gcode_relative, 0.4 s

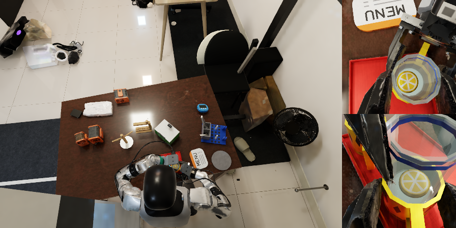R 179 -53 27, 40 86 -32, 91 -42 0, 53. L 179 -50 74, -5 -74 -67, -100 8 0, 45. Camera -32 -31 1135, 46 0 -89, -3 -100 -1

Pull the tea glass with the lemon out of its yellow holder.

T1 G91 G1 X0.0 Y0.2 Z0.1 A0.0 B0.0 C0.0 S47.2
T2 G91 G1 X0.7 Y0.5 Z19.9 A0.2 B0.1 C0.1 S30.2
